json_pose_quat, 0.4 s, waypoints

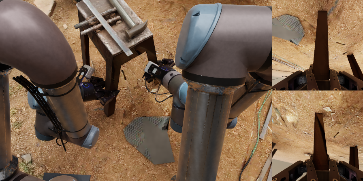R 545 -29 -238, 71 40 -57, -58 80 -17, 38. L 417 128 -227, 41 -69 -60, 82 57 -10, 39. Camera 80 3 529, 40 4 -92, 5 -100 -2
{"right": {"position": [0.545, -0.029, -0.238], "rotation": [0.456, -0.311, 0.831, 0.070], "gripper": 0.038}, "left": {"position": [0.417, 0.128, -0.227], "rotation": [0.372, 0.396, 0.803, -0.243], "gripper": 0.039}}

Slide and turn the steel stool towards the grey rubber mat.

{"right": {"position": [0.555, -0.043, -0.226], "rotation": [0.463, -0.344, 0.812, 0.085], "gripper": 0.000}, "left": {"position": [0.414, 0.107, -0.220], "rotation": [0.386, 0.377, 0.808, -0.238], "gripper": 0.000}}
